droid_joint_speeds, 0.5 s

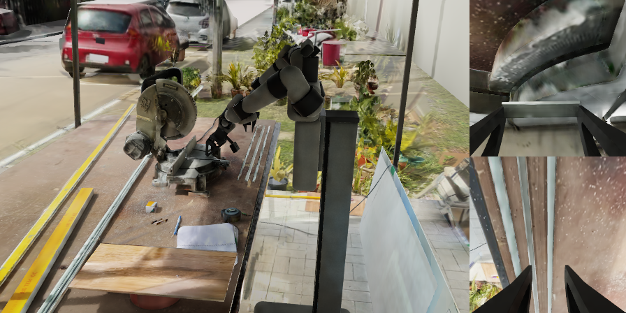R joints -70 78 -98 -64 -4 -19 -42, 271 -585 129, 0 -14 -99, 100 -1 1, 29. L joints -48 -35 -84 -43 -72 -12 -62, 424 -308 100, 50 -9 -86, 18 98 0, 65. Camera 12 1789 853, 13 -93 -34, -99 -14 0

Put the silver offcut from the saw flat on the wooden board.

[0.00, 0.00, 0.00, 0.00, 0.00, 0.00, 0.00, 0.67, -0.20, 0.25, 0.01, -0.48, 0.20, 0.10, -0.19, 0.73]
